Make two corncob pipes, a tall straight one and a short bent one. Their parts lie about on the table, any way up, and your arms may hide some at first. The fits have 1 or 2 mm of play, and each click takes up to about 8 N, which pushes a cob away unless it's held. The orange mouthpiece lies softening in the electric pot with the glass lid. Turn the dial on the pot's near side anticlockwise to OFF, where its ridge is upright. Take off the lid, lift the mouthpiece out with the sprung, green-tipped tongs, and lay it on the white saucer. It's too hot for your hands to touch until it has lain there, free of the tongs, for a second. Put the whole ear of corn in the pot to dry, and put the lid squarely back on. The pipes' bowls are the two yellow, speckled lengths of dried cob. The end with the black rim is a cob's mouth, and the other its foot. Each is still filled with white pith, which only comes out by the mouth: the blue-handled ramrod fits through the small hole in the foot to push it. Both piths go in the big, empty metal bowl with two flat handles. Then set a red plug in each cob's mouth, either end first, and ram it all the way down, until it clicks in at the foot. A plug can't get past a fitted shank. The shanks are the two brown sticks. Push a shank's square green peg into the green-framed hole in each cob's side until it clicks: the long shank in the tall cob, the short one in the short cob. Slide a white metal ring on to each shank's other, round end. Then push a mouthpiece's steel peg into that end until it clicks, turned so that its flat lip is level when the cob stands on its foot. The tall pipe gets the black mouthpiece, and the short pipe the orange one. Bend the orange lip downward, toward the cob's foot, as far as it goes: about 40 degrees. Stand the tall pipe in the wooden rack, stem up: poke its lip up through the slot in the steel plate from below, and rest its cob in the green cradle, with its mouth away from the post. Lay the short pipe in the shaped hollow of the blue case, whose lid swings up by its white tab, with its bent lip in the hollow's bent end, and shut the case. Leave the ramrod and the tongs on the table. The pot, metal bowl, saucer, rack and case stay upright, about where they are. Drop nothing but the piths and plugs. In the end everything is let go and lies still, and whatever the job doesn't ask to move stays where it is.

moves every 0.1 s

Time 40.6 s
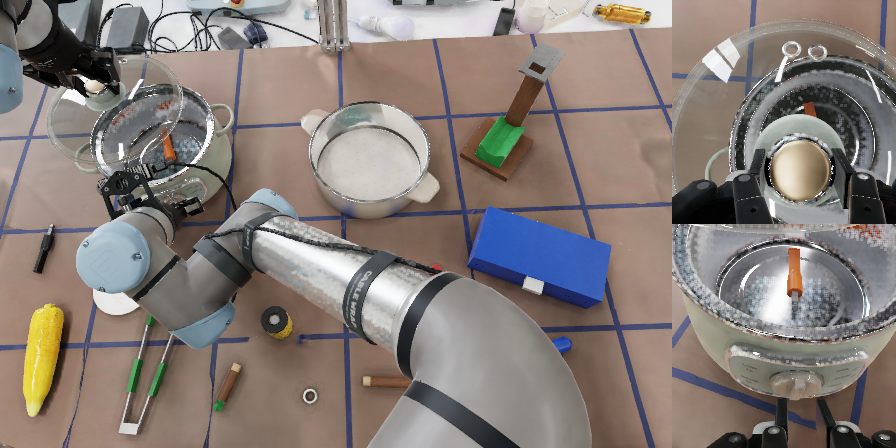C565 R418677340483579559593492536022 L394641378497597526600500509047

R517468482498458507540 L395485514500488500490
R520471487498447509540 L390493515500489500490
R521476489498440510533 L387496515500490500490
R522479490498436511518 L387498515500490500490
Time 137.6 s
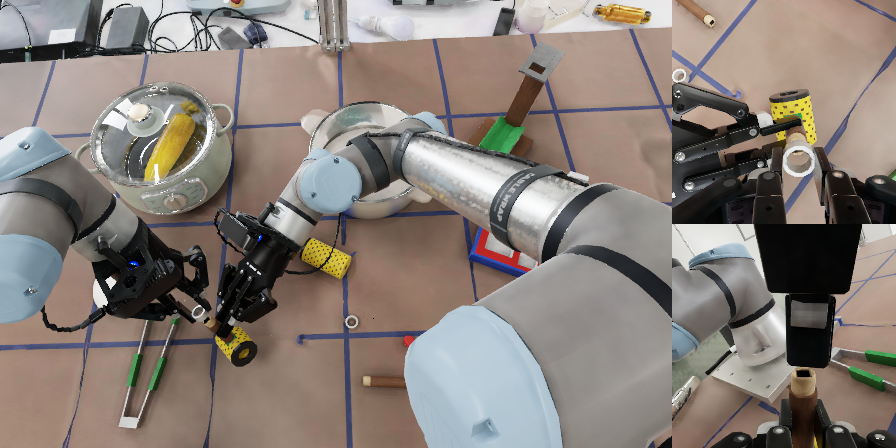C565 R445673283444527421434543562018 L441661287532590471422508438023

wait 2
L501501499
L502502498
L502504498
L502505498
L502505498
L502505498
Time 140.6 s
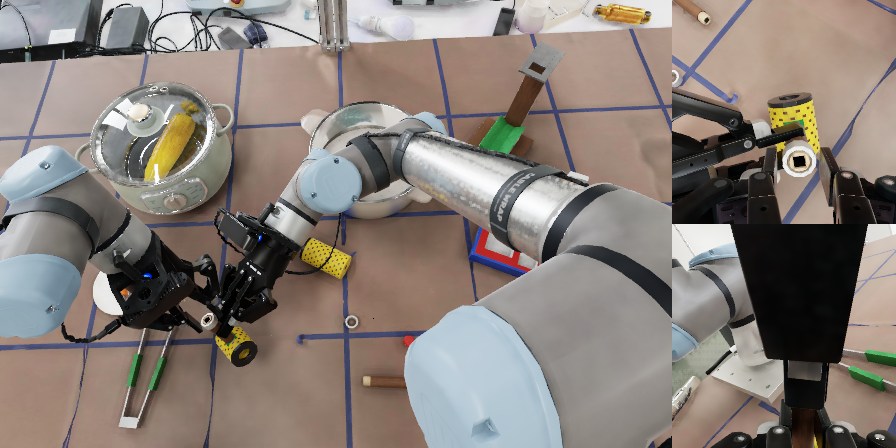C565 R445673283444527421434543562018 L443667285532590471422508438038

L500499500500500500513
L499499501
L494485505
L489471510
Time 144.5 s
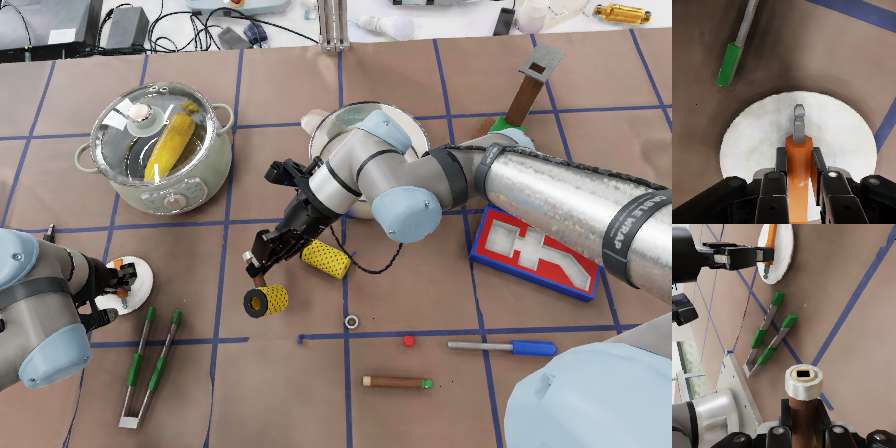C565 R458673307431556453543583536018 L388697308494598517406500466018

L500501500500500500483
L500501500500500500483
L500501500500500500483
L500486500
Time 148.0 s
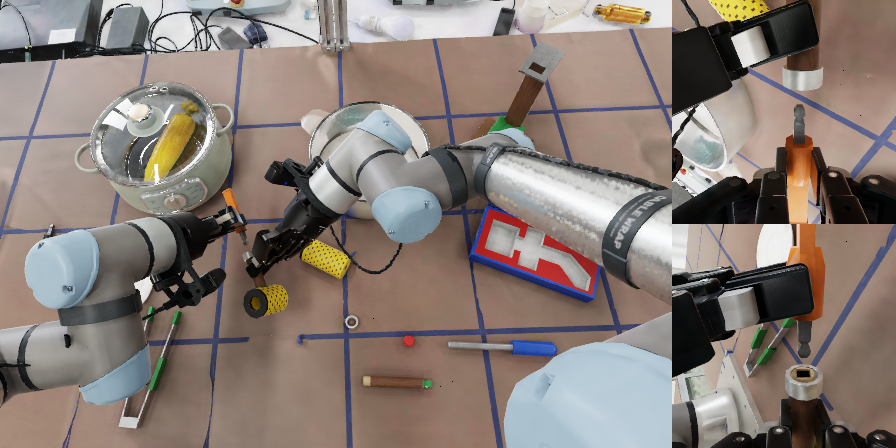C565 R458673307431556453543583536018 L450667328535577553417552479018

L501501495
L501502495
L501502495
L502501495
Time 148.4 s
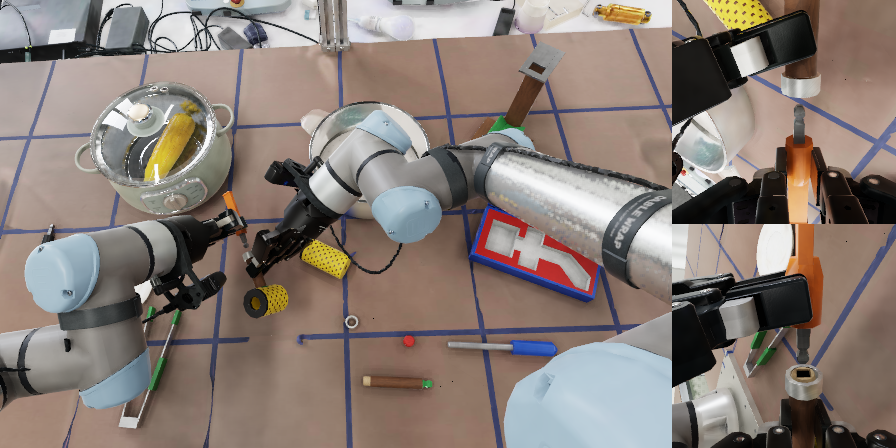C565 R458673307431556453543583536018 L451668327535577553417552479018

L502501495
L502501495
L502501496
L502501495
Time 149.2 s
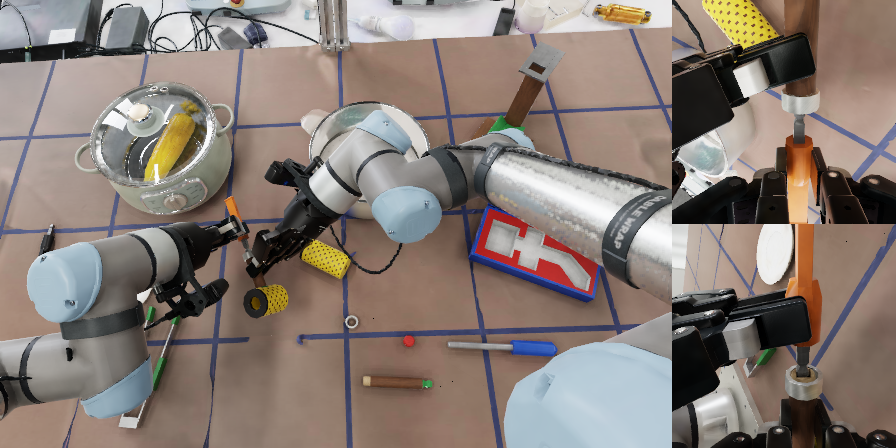C565 R458673307431556453543583536018 L452668324535577553417552479018

L504502491
L504503490499500501490
L505503489
L506504488
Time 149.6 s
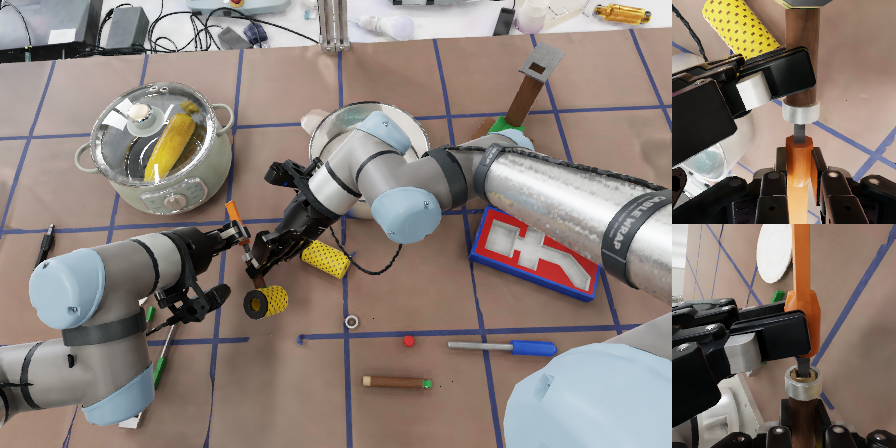C565 R458673307431556453543583536018 L452668322534578552417551479018

L505503490499500501490
L504503490
L505502490
L504502492
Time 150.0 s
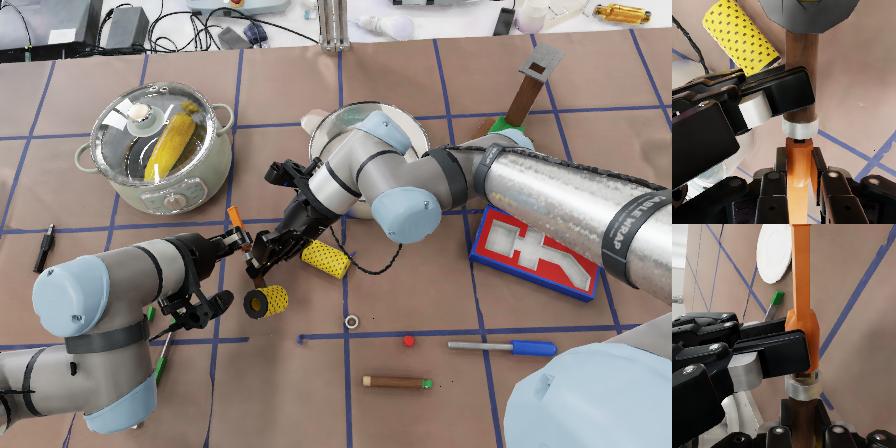C565 R458673307431556453543583536018 L453669320534578552416550478018

L503501494
L502501496
L502501497
L502501498
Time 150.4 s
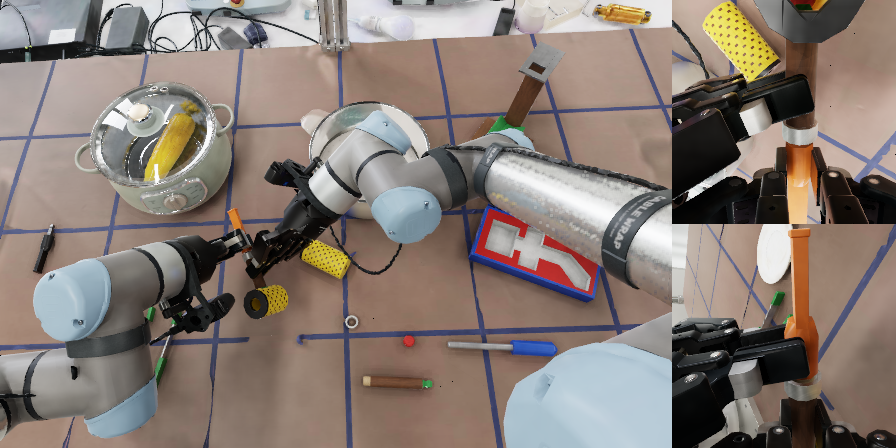C565 R458673307431556453543583536018 L453669319533579552416550478018

L502501498
L501501498
L501501499
L501501499
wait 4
L501501499499501501515
L500500499499501501515
L500500499499500501515
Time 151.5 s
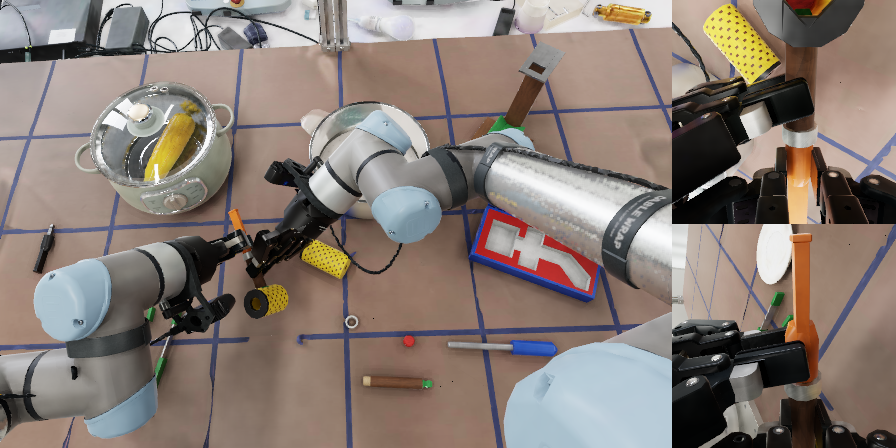C565 R458673307431556453543583536018 L454669319533579551416550478022

L500500499499500500515
L500498500500500500507
L500500500
hold
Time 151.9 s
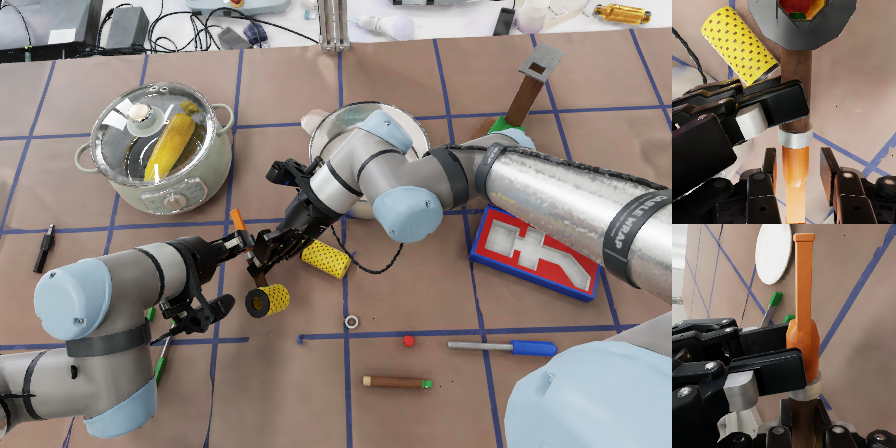C565 R458673307431556454543583536018 L454670318533579551416549478032

R498499499
R498499499
R497499499
R497499499 L496497507
R497499499 L493494513
R498499498 L490491518500499499500
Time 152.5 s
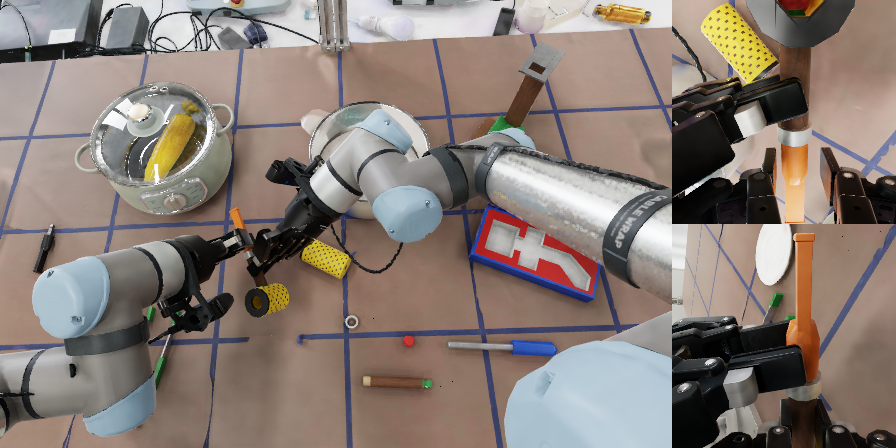C565 R458673308431556454543583536018 L453669319534579551416550478032

R499500498 L489489522
R499500498 L488488524501499498500
L487488525
L488488524
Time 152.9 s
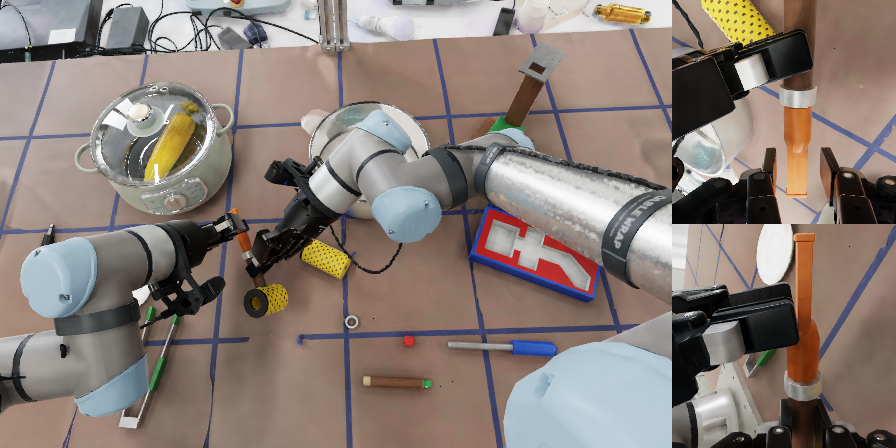C565 R458673307431556454543583536018 L450667325534578552417551478032

L488488524501499498500
L491491518
L493493513
L496496508500500499468
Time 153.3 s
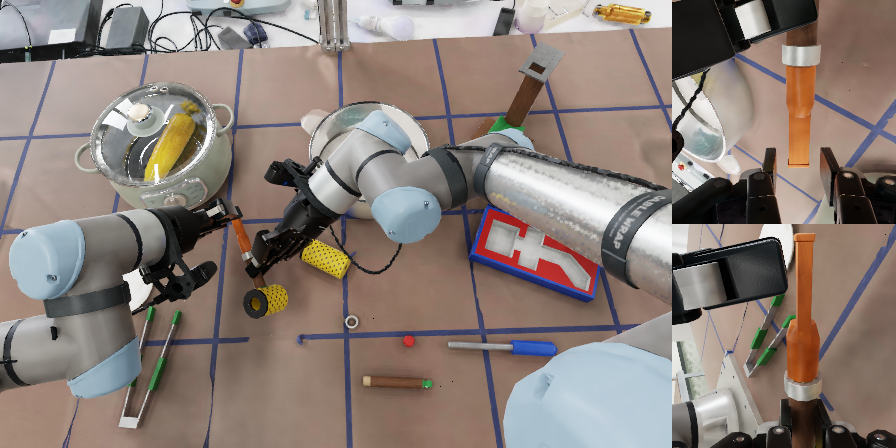C565 R458673307431556453543583536018 L448664329535578553418552478032

L498497505500500500468
L499498503500500500468
L499499502
L500501503500500500485
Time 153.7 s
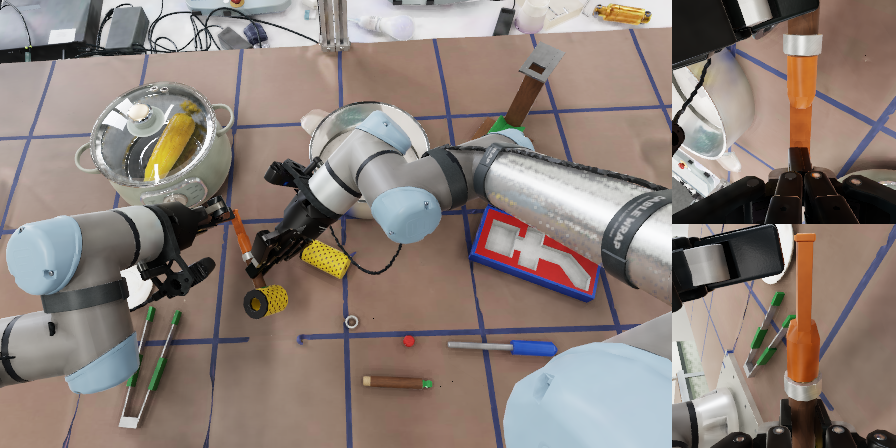C565 R458673307431556453543583536018 L447664330535578553418552478000

L502504503
L503506504
L504508504
L505509504
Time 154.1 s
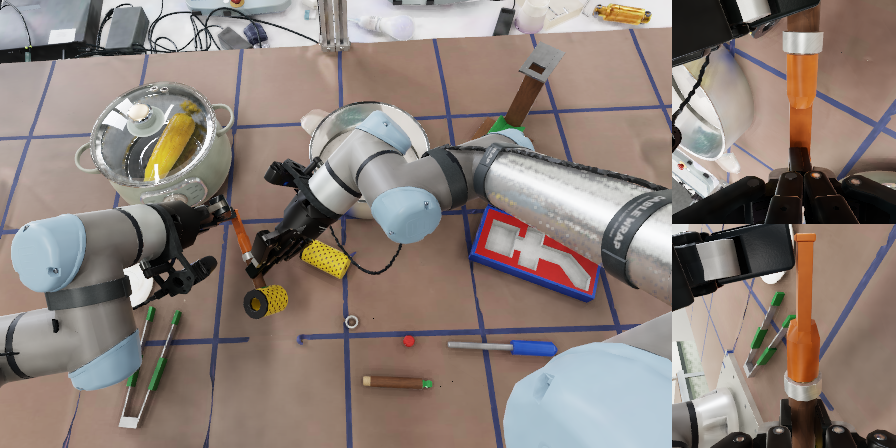C565 R458673307431556453543583536018 L448665331535578552418552478000

L505509504
L505509503
L506509502
L506509501
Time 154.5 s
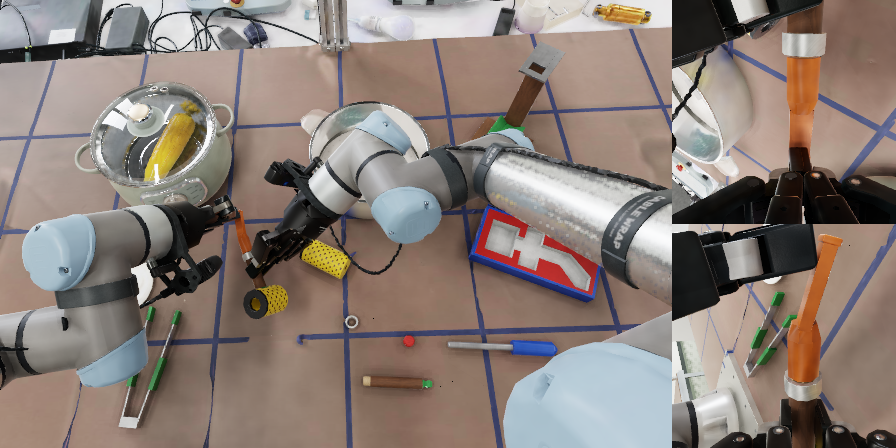C565 R458673307431556453543583536018 L449667332535578552418552478000

L506509500
L507510499
L507510497
L505508497
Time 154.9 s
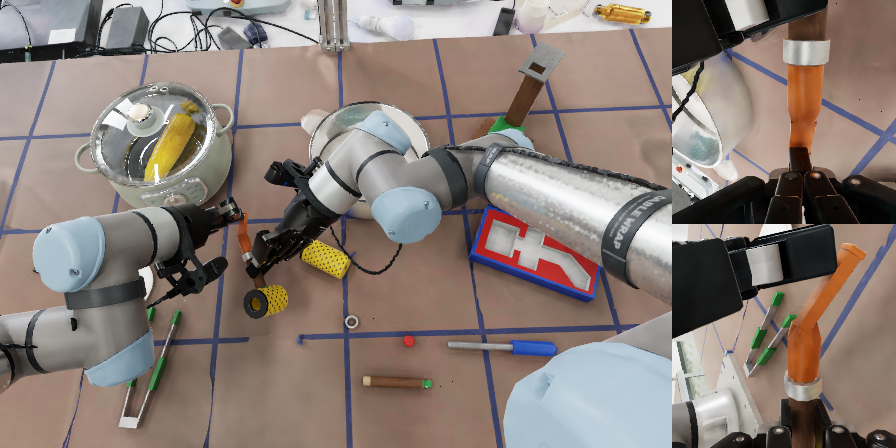C565 R458673307431556453543583536018 L450669332535577553418552478000

L504506497
L502504498
L502502498
L501502498
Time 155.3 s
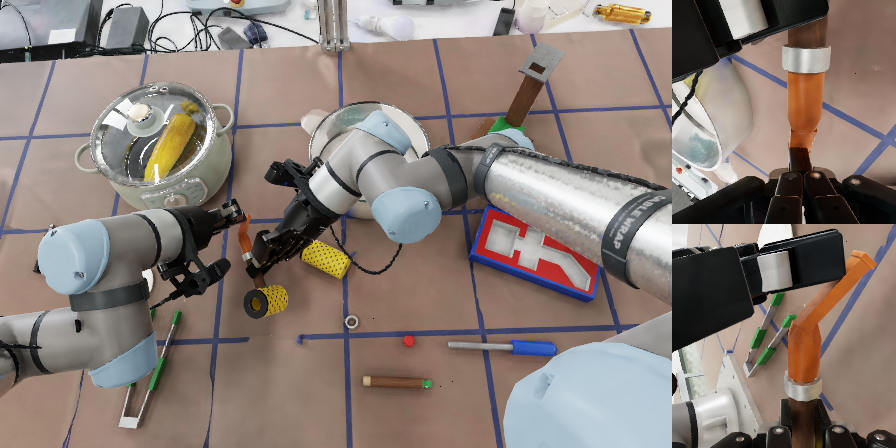C565 R458673307431556453543583536018 L451670332535577553418552478000

L501502498
L501501498
L501501498
hold
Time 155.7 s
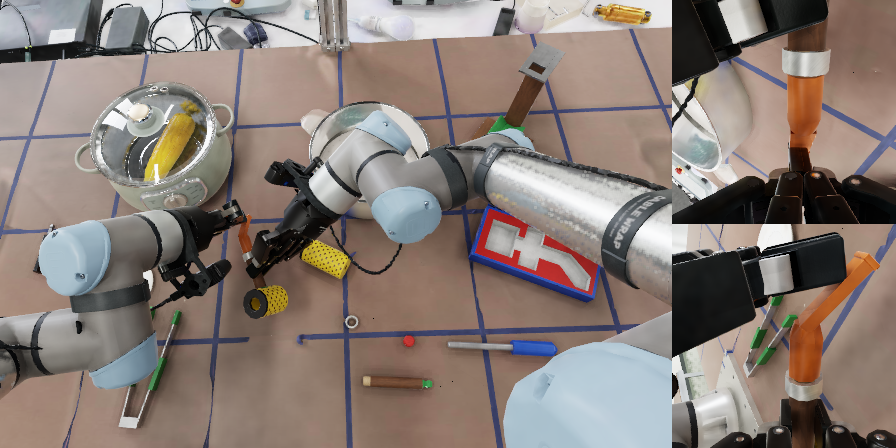C565 R458673307431556453543583536018 L451670332535577553418552478000

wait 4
L493488495498501500500
L486477491497502500500
L494477487495497503540
L503479485495492507540
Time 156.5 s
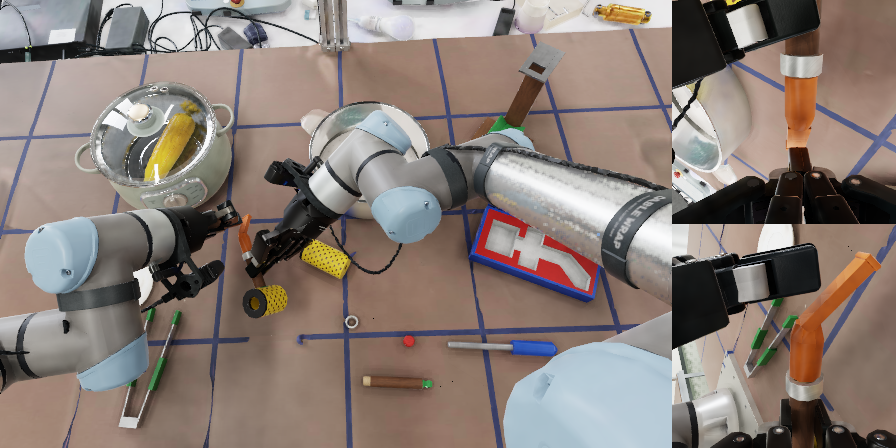C565 R458673307431556453543583536018 L450667329535579550417551476001

R527503504493514496490 L507485489496492507540
R555505507487529493490 L507491492497493505540
R580507511480542489490 L504493496499496503540
R597507513477551487490 L502495499500498502529
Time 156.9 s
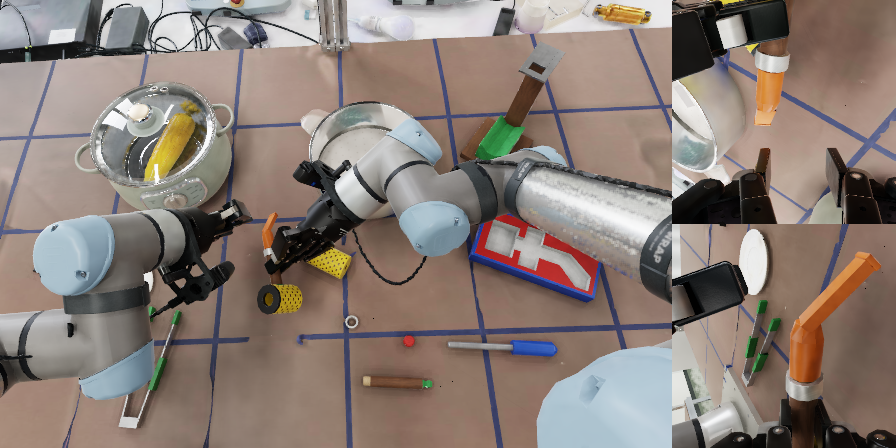C565 R468674309426556462553583519018 L451665327528582549417546470041

R606508513474555486490 L523508496498488508522
R610509513473558486490 L544520491496477515521
R612510513473559485490 L564531487495467522506
R613510513473559485490 L578537483494460526500
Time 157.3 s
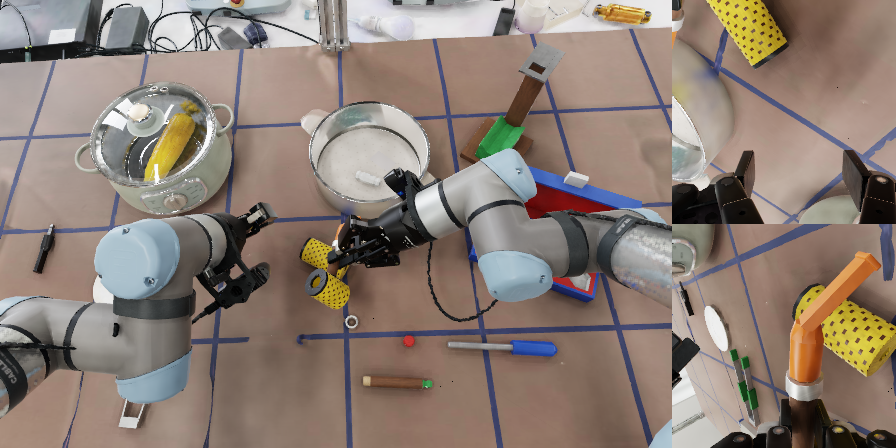C565 R494676313421560487561575474018 L460670325511587548418535455062

R613510513473559485490 L586539480495457529500
R614511513473559485490 L590541478495456531500
R615511513473559485490 L586538479495459530500
R615511513473560485490 L581536480496462528500
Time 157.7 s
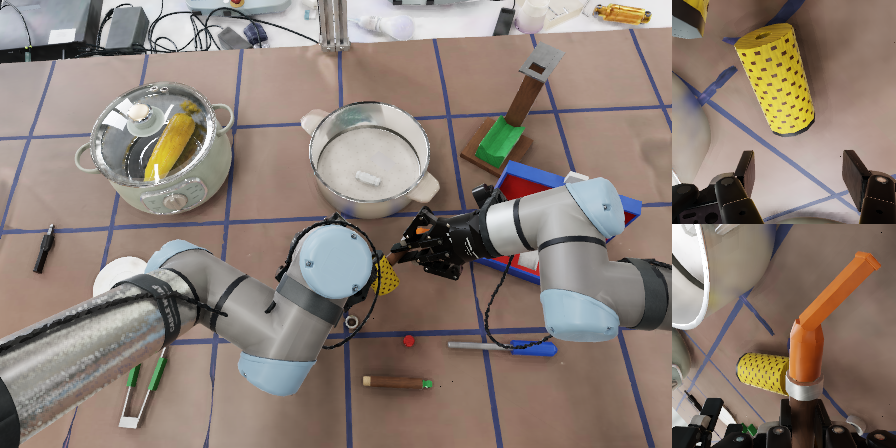C565 R518678316427568507549560436018 L478679321477589540432515428062

R616511513473560485490 L565528483497470523500
R616511513473560485490 L551522486498476518500
R616511513473560485490 L533514491499485512500
R616510512473560485490 L520509495499491507500
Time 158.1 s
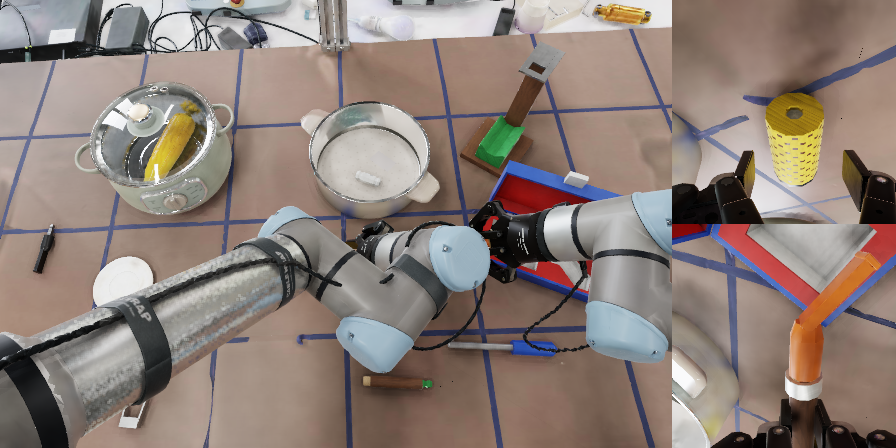C565 R549681321447582524511534407018 L494686317452583529451502413062

R609510511474556485490 L510505498499495504500
R602509509476552486490 L504503499
R582506507481542489490 L502502500
R565505505485533491490
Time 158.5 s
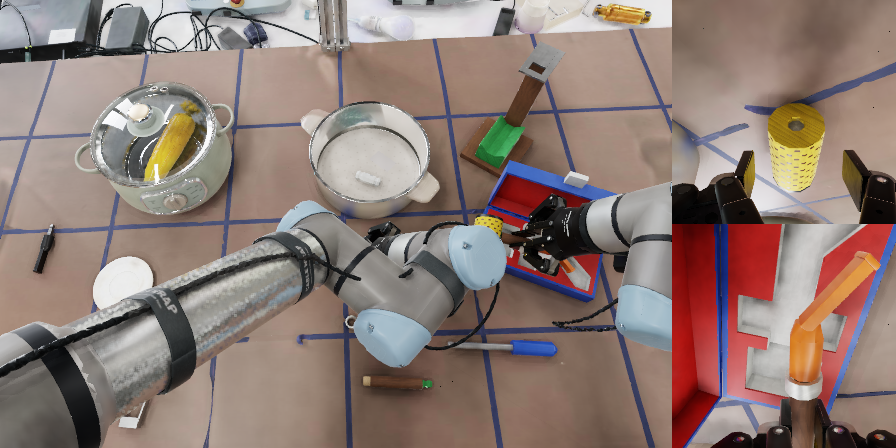C565 R571683323467591525475517405018 L495687316449582527453500411062

R542503503490521494490
R526503501494513497490
R514502500497507498490
R507501500498503499490
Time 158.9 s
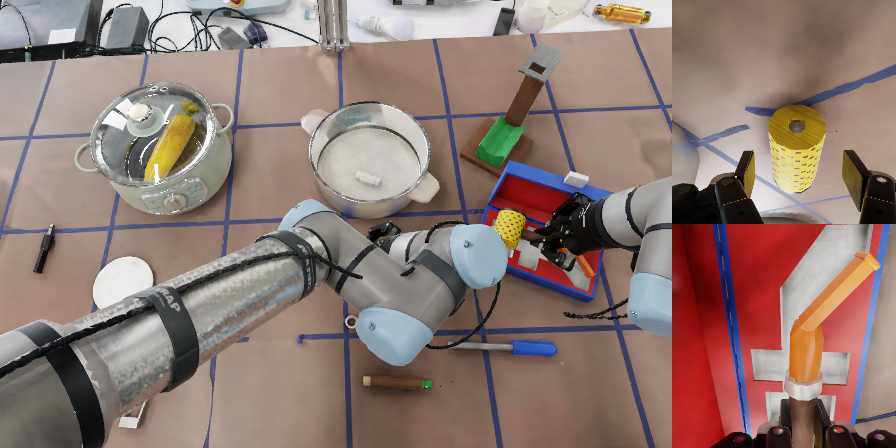C565 R581683324475594523460512409018 L496687316448581526454500411062

R503501500
hold
hold
hold
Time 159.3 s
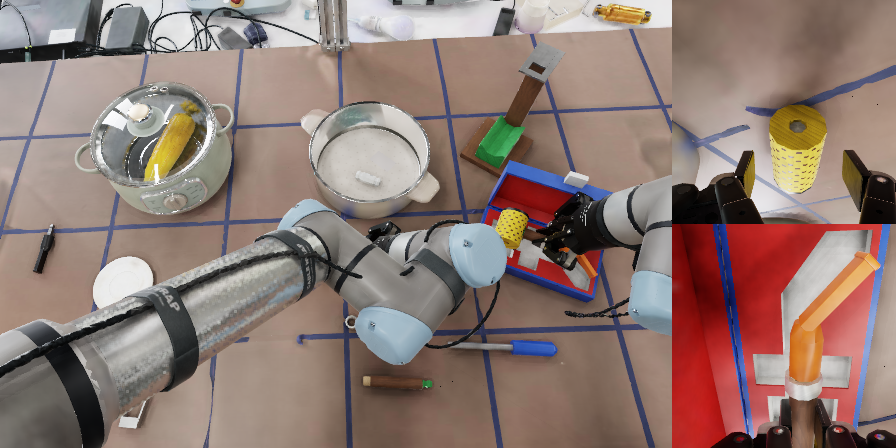C565 R582683324476594523459511410018 L496687316449582526454500411062

hold
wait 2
R499508499 L493509504501501499500
R500516499 L487519507
R500520500 L483525509
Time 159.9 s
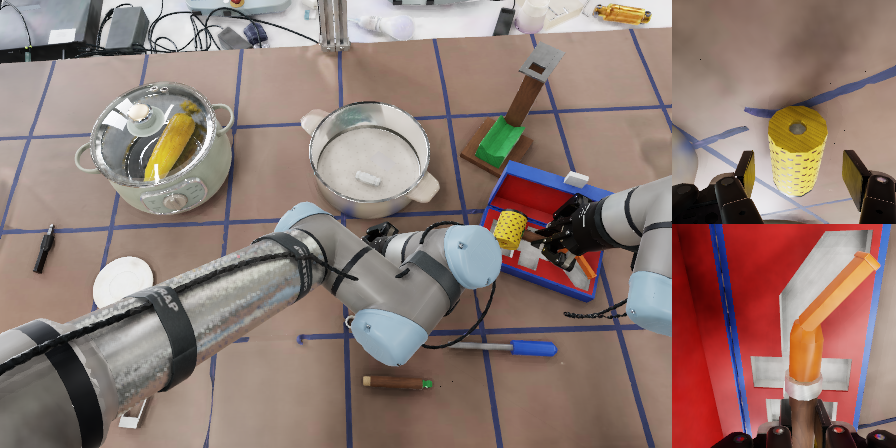C565 R582685324476594522459511409018 L494689317449582527453500412062

R500521500 L482529510
R501519501 L484526508
R501517501 L487521507
R501516501 L491515504500500500460
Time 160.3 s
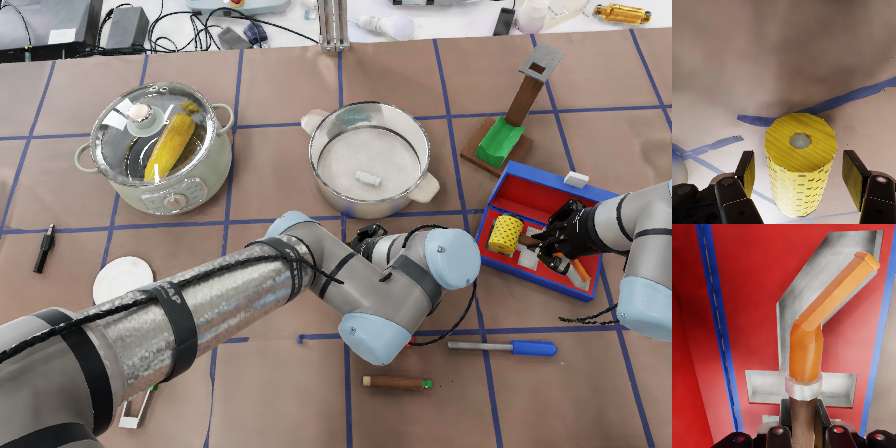C565 R582689324476594522459511409018 L491694319450582528453501412062

R501516501 L495510503500500500460
R501515501 L497506501500500500460
R501514501 L498504501
R500511501 L499503500500500500460
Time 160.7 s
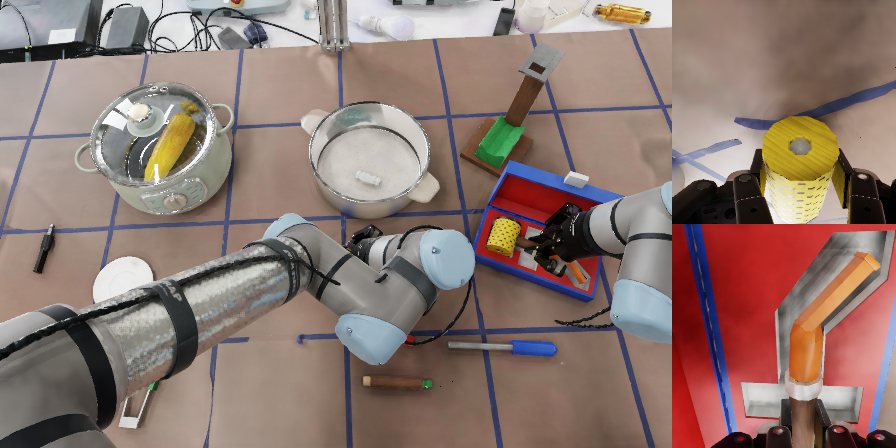C565 R582693324476594522459511409018 L490696319450582528453501412046

R500507501 L499503500499500500460
R500505501500500499515 L499503500499500500460
R500503500500500499515 L499503500
R500502500500500499515 L499503499
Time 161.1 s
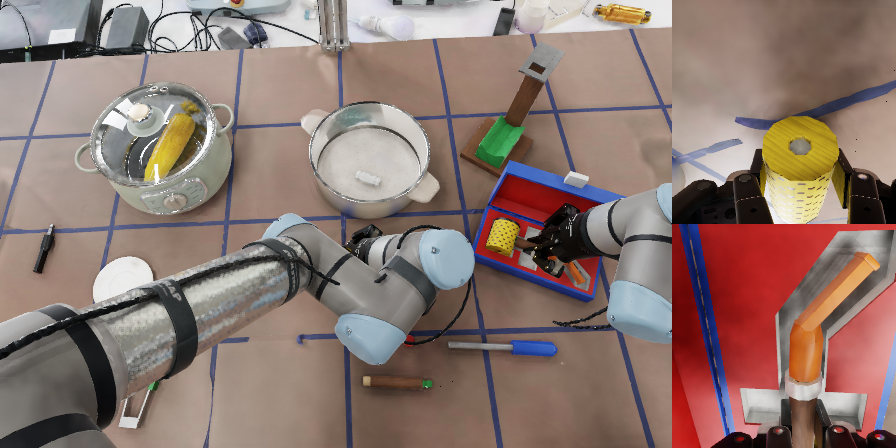C565 R582695325476595522459511409018 L490696320450582528453501412046

R500501500500500500515 L499503499
R500501499500500500514 L499503499
L499503499
L499503499
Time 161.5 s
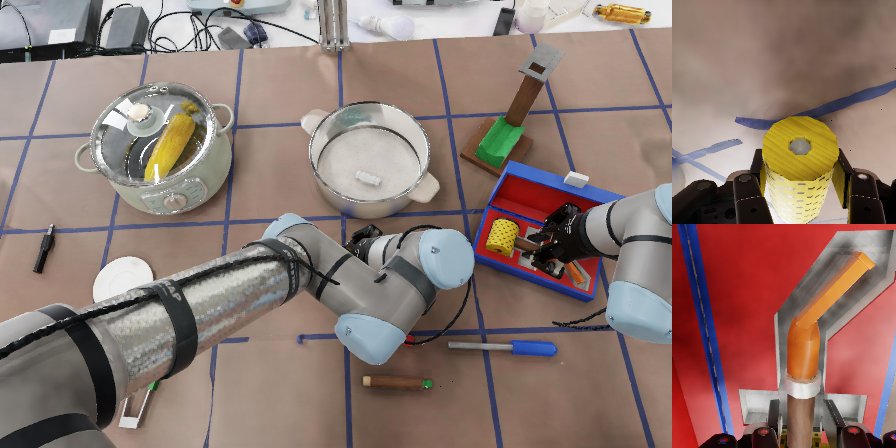C565 R582695324476595522459511409033 L490696320450582528453501412046

L499503499
L499503499
L499503499
L499503499
L499503499
L499503499
L499503499
L499503499
R500481500 L499503499
R500462500 L499503499
R501439501499500499512 L499503499
R501423502497500499512 L499503499
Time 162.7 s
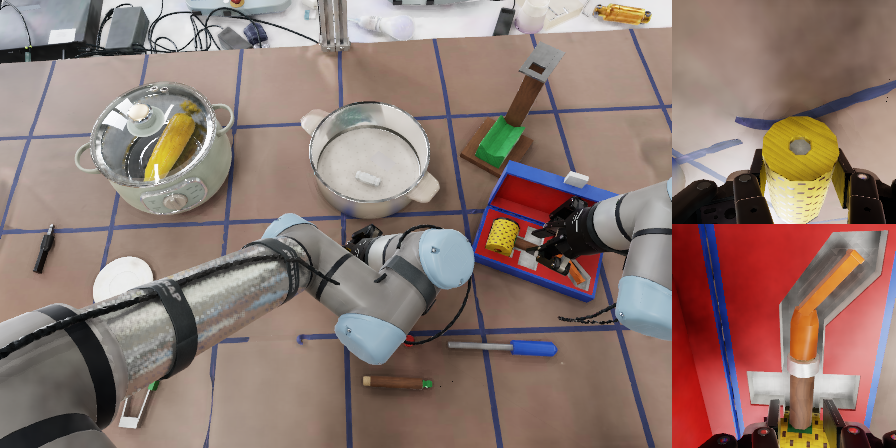C565 R582687325476595522459511409033 L490696320450582528453501412046

R502410502495500498512 L499503499
R502403502494500497512 L499503499
R504401505492500496506 L499503499
R506403507491499495500 L499503499
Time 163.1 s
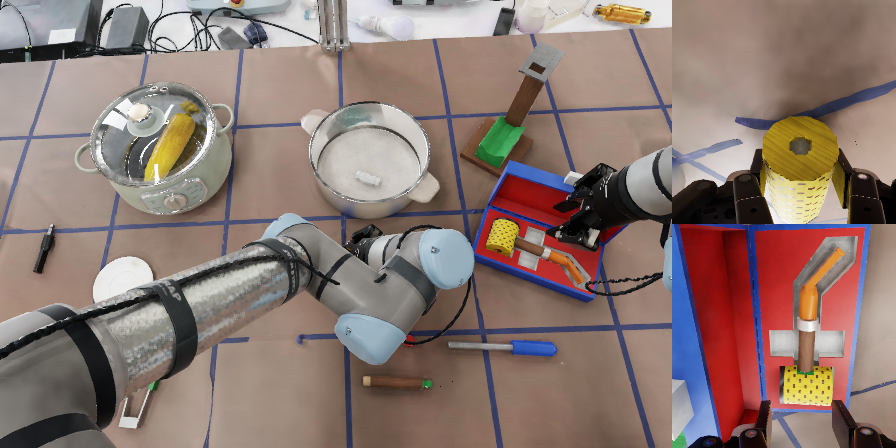C565 R583665326479596518459508409045 L490696320450582528453501412046

R516422524486499493500 L499503499
R526442540481499491500 L499503499
R531477548477499489500 L499503499
R533507550474499488500 L499503499
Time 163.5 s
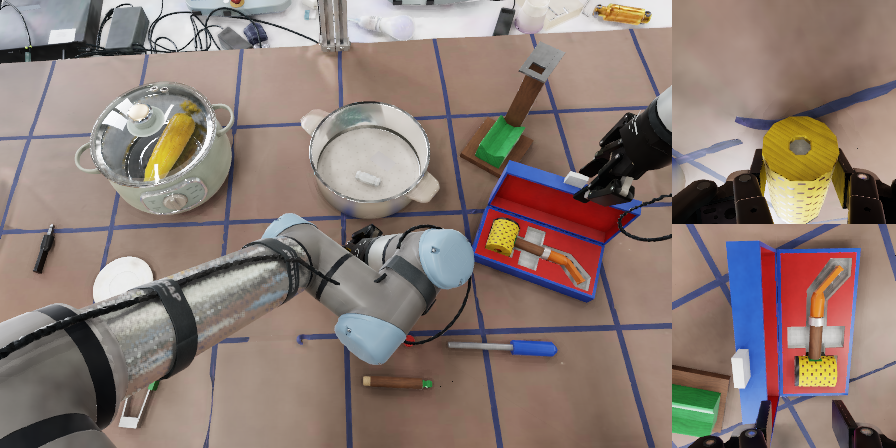C565 R589650334485599504460498408045 L490696320450582528453501412046

R525529538478499489500 L499503499
R517542525482499492500 L499503499
R509543514488499494500 L499503499
R504541506493499497500 L499503499
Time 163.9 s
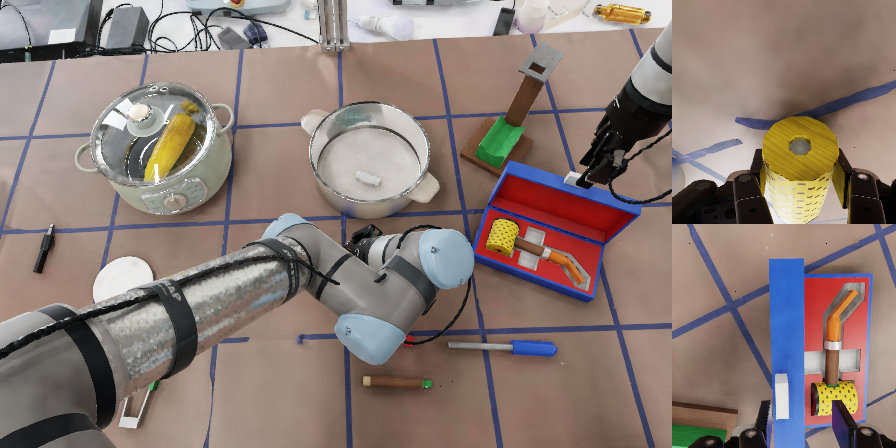C565 R594658341492599488460486409045 L490696320450582528453501412046

R501530502496499498500 L499503499
R500520501 L499503499
R500512499 L499503499
R500507499 L499503499
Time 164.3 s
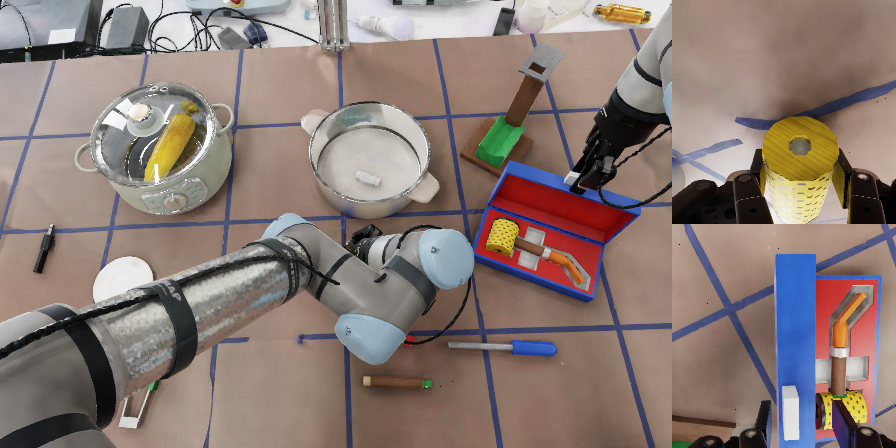C565 R594664341494599486461485409045 L490696320450582528453501412046

R500504499 L499503499
R499502500 L499503499
L499503499
L499503499
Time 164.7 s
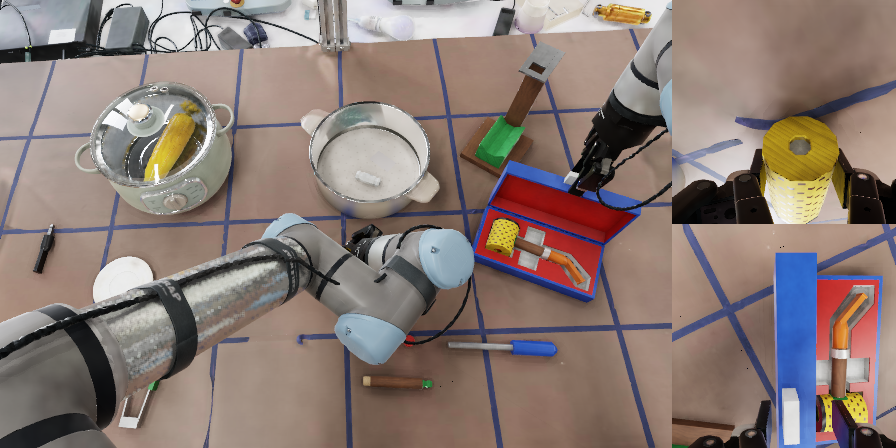C565 R594665341494599486461484409045 L490696320450582528453501412046

L499503499
L499503499
L499503499
L499502499
L499502499
L499503499
L499503499
R499499496 L499503499
R497499492 L499503499
R495498488501500500500 L499503499
R494498485 L499502499
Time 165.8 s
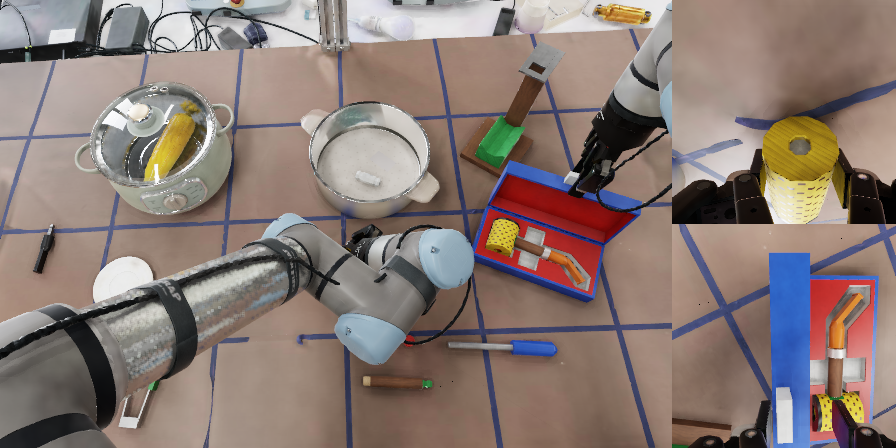C565 R593664340494599486461484409045 L490696320450582528453501412046

R490498477504500499500 L499502499
R487498471505500498500 L499503499
R484500463507500497500 L499503499
R481501458508500497500 L499503499
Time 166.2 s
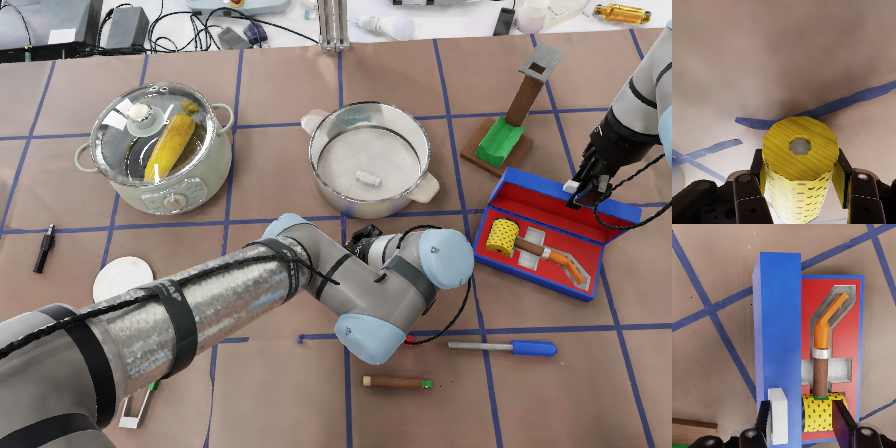C565 R590663333495599489461488409045 L490696320450582528453501412046

R481504456508500496500 L499503499
R480507454508500496500 L499502499
R480512455508500496500 L499502499
R481516455509500496500 L499502499
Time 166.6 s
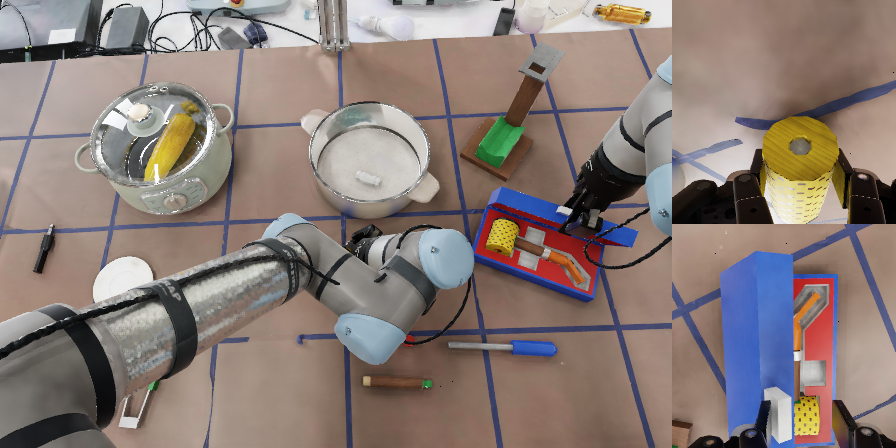C565 R586665323498600496460496408045 L490696320450582528453501412046

R481521457509500496500 L499503499
R482525458509500496500 L499503499
R483529461508500496500 L499503499
R485533464508500496500 L499502499
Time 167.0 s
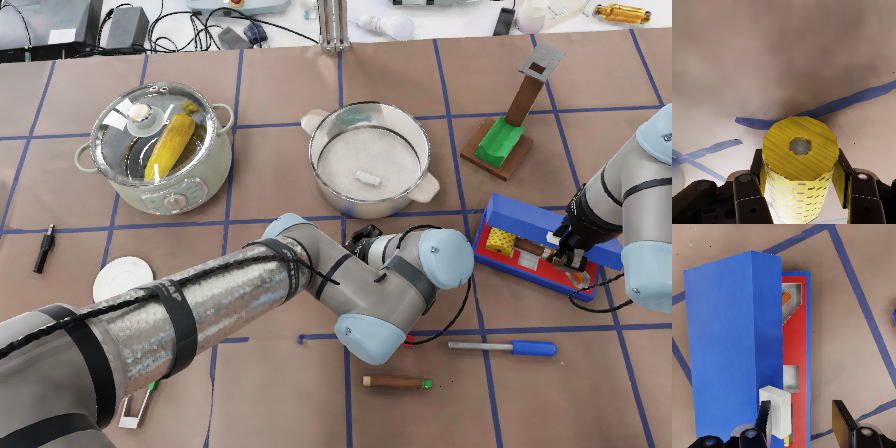C565 R582669314501600503460503408045 L490696320450582528453501412046

R486537468508500496500 L499502499
R488540471508500497500 L499503499
R490541475508500497500 L499503499
R491540479508500497500 L499502499
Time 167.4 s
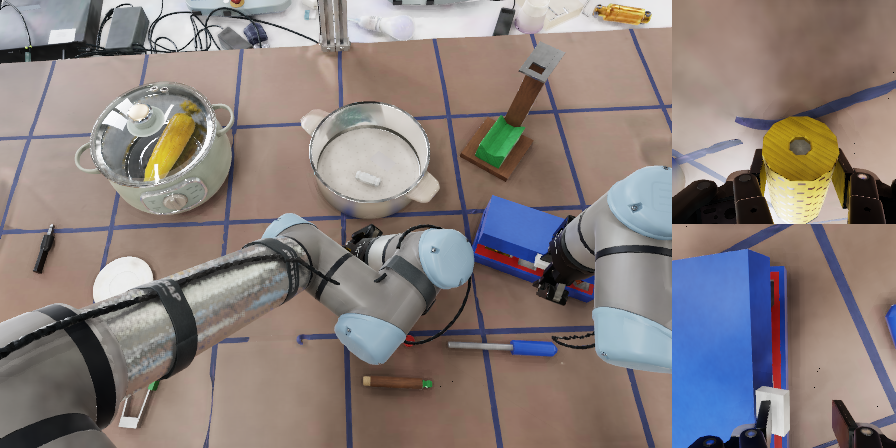C565 R578679306504599510461511409045 L490696320450582528453501412046

R493534484506500497500 L499502499
R495528488505500498500 L499502499
R497522492503500498500 L499503499
R498518494503500499500 L499503499
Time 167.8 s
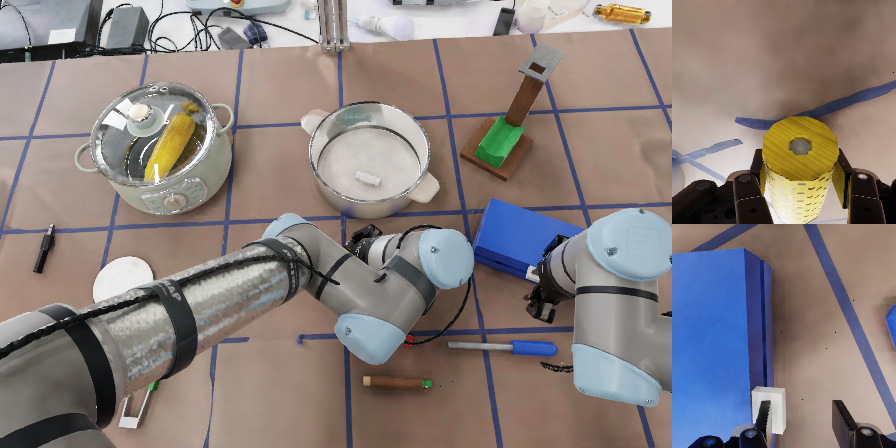C565 R577686303506599515461516409045 L490696320450582528453501412046

R499512496 L499503499
R499508497 L499502499
R499505498 L499502499
R500503499 L499502499
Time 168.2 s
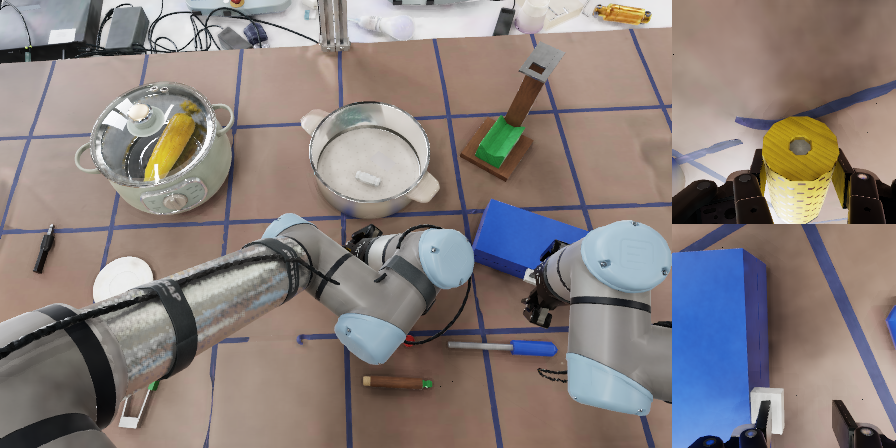C565 R577689302507598516461518410045 L490696320450582528453501412046

R500502499 L499502499
L499503499
L499503499
L499503499
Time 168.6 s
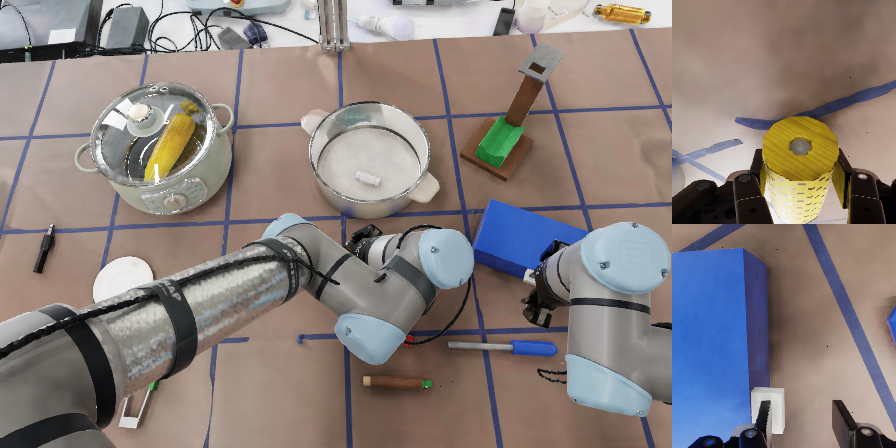C565 R577689302507598517461518410045 L490696320450582528453501412046

L499502499
L499502499
L499502499
L499502499
L499503499
L499503499
R498487494 L499502499
R495473489 L499502499
R494469486498489500500 L499502499
R494468486497478500500 L499502499
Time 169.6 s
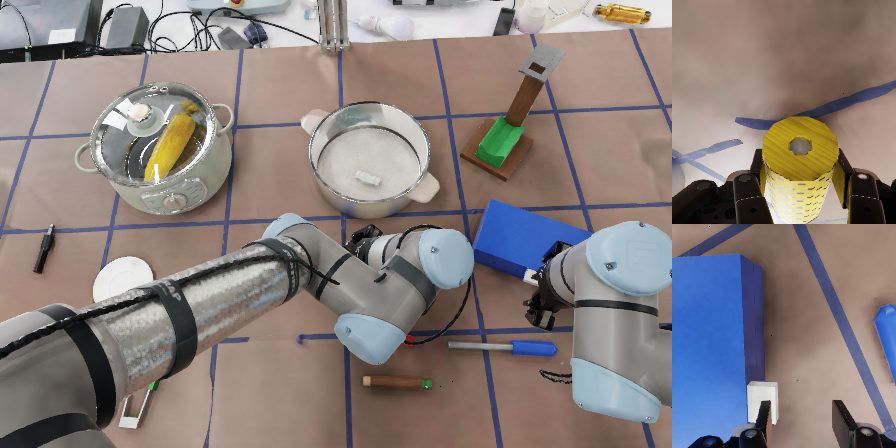C565 R576685300506599516463517409045 L490696320450582528453501412046

R495477485496462500500 L499502499
R496486485494450501500 L499503499
R497493486494440501500 L499503499
R498498486494434502500 L499502499
